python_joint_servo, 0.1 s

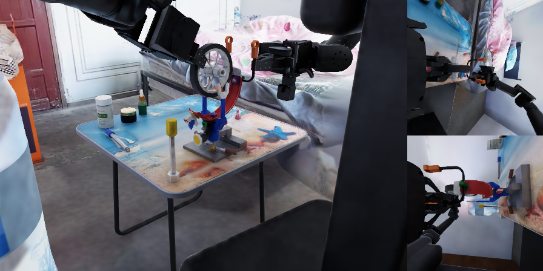R joints -43 -60 106 -90 123 53 -40, 294 -109 237, 1 100 2, -100 1 0, 5. L joints -58 65 -87 -119 51 15 -33, 350 57 265, -1 -85 -53, -100 -2 5, 18. Camera -349 657 461, 69 -61 -40, -66 -75 0
right.servo_j([-0.756, -1.053, 1.850, -1.572, 2.152, 0.930, -0.700])
right.gripper.move(0.005)
left.servo_j([-1.020, 1.143, -1.518, -2.077, 0.898, 0.259, -0.575])
left.gripper.move(0.018)

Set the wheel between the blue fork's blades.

right.gripper.move(0.000)
left.servo_j([-1.019, 1.135, -1.524, -2.073, 0.869, 0.254, -0.579])
left.gripper.move(0.000)
